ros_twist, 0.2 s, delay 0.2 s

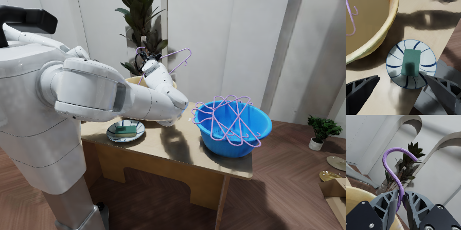R 695 45 342, 81 59 1, 48 -68 55, 14. L 390 109 190, 26 -34 -90, -80 -60 -1, 79. Camera -286 -516 637, 79 33 -51, 38 -92 0

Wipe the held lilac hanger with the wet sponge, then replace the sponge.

right_twist: {linear: {x: -0.019, y: 0.020, z: 0.135}, angular: {x: 0.26, y: 0.26, z: -0.01}}
right_gripper: {position: 0.000}
left_twist: {linear: {x: -0.003, y: -0.026, z: -0.065}, angular: {x: -0.02, y: -0.02, z: -0.12}}
left_gripper: {position: 0.079}
